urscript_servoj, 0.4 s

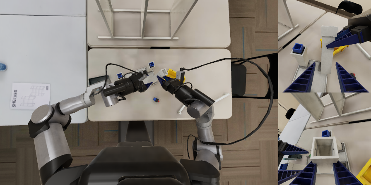R joints -3 -38 0 -123 -62 54 -78, 419 -158 202, 67 57 -49, 31 -80 -51, 34. L joints -53 46 -59 -108 55 29 76, 398 -92 203, 33 -81 -48, -88 -45 15, 51. Camera 299 0 849, 2 -4 -100, 0 -100 4
servoj([-0.0589, -0.6594, 0.0033, -2.1474, -1.0902, 0.9508, -1.3670]) # right
rq_move(171) # right
servoj([-0.9232, 0.8052, -1.0313, -1.8923, 0.9581, 0.5099, 1.3198]) # left
rq_move(130) # left

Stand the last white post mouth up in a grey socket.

servoj([0.0522, -0.5415, 0.1251, -2.2763, -0.6286, 0.8670, -1.4033]) # right
rq_move(255) # right
servoj([-0.9262, 1.0845, -0.8698, -2.0433, 1.2963, 0.7847, 1.1170]) # left
rq_move(205) # left
